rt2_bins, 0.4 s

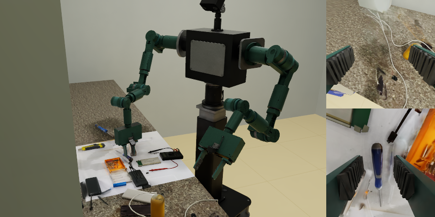R 488 -180 45, -1 1 -100, 100 -10 -1, 41. L 618 459 265, 73 -1 -68, 0 -100 1, 80. Base. Camera 1438 1087 886, -65 -68 -34, -72 69 0

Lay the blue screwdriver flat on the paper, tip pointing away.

0 128 128 114 128 128 128 122 128 128 128 128 128 128 0 128 128 128
